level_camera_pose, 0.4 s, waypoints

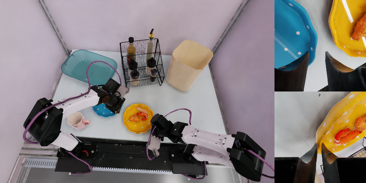R 115 834 273, -38 88 28, -85 -45 26, 6. L -102 807 352, 36 91 19, 76 -17 -63, 28. Camera 864, 2 86 51, 100 -2 0
R529709318462588528415455526006 L474702338536591519576483437028

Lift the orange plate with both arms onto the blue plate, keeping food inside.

R529709318462588528415455526000 L478700333539582541589476462028
